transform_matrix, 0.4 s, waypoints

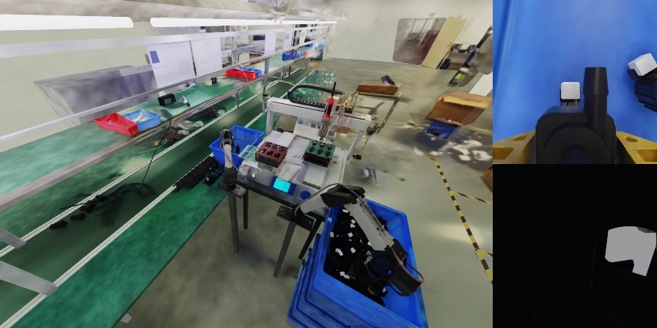R -207 -564 201, -14 6 -99, -23 -97 -2, 47. L 487 577 88, 38 8 -92, 23 -97 1, 43. Camera -639 -262 1052, 66 38 -64, 50 -87 0
right matrix: 0.962 -0.231 -0.144 -0.207 -0.225 -0.973 0.058 -0.564 -0.153 -0.023 -0.988 0.201; gripper: 0.047
left matrix: 0.896 0.227 0.382 0.487 0.212 -0.974 0.082 0.577 0.391 0.008 -0.920 0.088; gripper: 0.043

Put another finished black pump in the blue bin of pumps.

right matrix: 0.962 -0.231 -0.143 -0.207 -0.225 -0.973 0.058 -0.565 -0.152 -0.024 -0.988 0.202; gripper: 0.061
left matrix: 0.894 0.235 0.381 0.485 0.220 -0.972 0.085 0.577 0.390 0.008 -0.921 0.089; gripper: 0.052
